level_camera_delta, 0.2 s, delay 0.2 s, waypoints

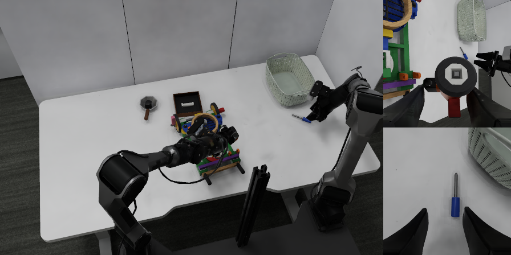R 445 1155 895, -39 90 19, 45 1 89, 40. L 120 1046 706, 57 58 58, 61 -77 18, 48. Camera 1231, 0 81 58, 100 0 0

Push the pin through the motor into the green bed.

R519514508498504497499 L502498503490494492456
